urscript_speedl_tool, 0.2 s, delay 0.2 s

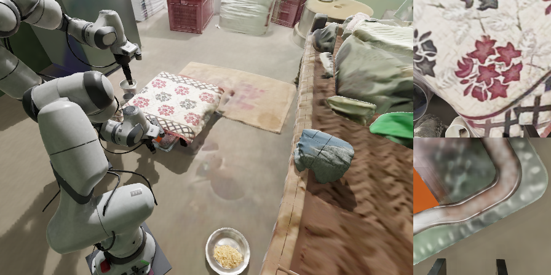R -310 982 767, 6 99 15, 55 9 -83, 43. L -426 705 1038, 1 100 0, 36 0 -93, 86. Camera 1008, 0 75 66, 100 0 0

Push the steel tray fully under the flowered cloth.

speedl(in_tool([-0.019, -0.018, 0.013, -0.05, -0.06, -0.57]), a=5) # right
rq_move(114) # right
speedl(in_tool([0.000, 0.000, 0.000, 0.00, 0.00, 0.00]), a=5) # left
rq_move(7) # left
